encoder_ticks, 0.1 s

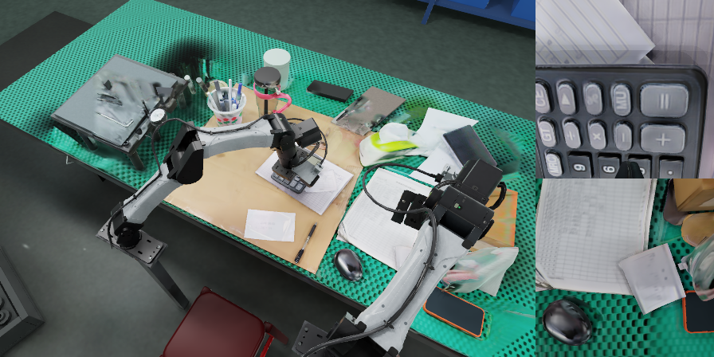R joints -12 76 98 -84 -6 -11, 273 -373 308, 48 -1 -88, -1 -100 0, 98. L joints -40 141 130 -66 -1 60, 407 -12 64, 19 -13 -97, -96 16 -21, 0. Camera -176 -231 958, 49 26 -83, 47 -88 0
1906,2914,3167,1093,1984,1928,98,1589,3649,3532,1292,2038,2731,0

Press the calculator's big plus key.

1906,2914,3167,1093,1984,1928,98,1578,3617,3512,1296,2035,2714,0
